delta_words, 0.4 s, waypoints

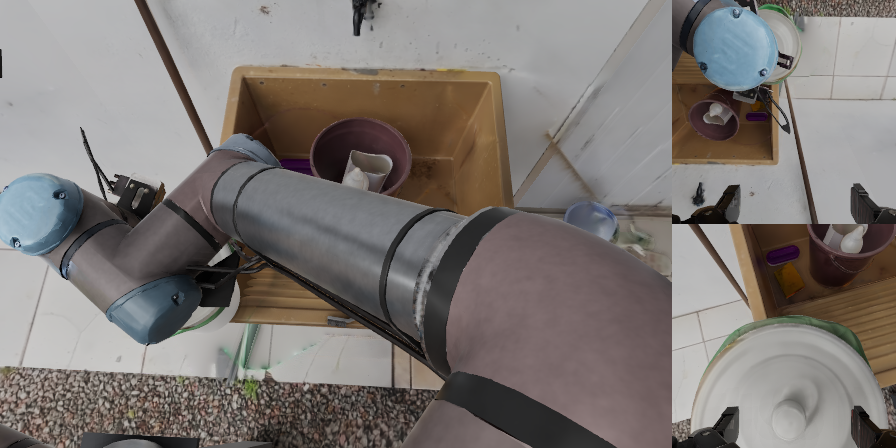R -269 692 230, 5 99 16, 94 1 -33, 88. L -335 305 279, 3 89 46, -100 1 5, 87. Camera 1201, -2 92 39, 100 2 0

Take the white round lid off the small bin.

R left 8 down 8 near 10 ccw 2 tipright 1
